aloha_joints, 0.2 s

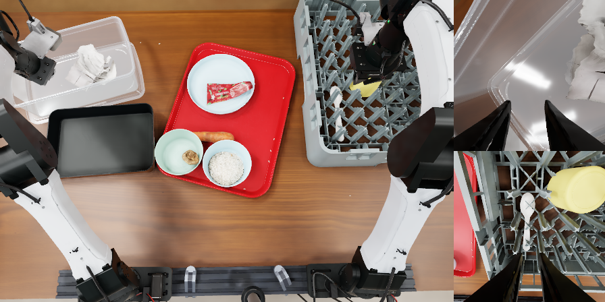R joints -4 129 126 -87 0 -5, 432 -284 160, -2 0 -100, -1 -100 0, 22. L joints 26 141 123 -47 3 53, 526 495 75, 40 12 -91, -40 -87 -29, 40. Camera 66 30 789, 30 -1 -95, -2 -100 0
[0.462, 2.467, 2.145, -0.818, 0.061, 0.918, 0.44, -0.076, 2.253, 2.208, -1.525, 0.008, -0.090, 0.24]

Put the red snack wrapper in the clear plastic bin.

[0.461, 2.483, 2.392, -0.977, 0.064, 0.916, 0.44, -0.076, 2.253, 2.208, -1.525, 0.008, -0.090, 0.24]
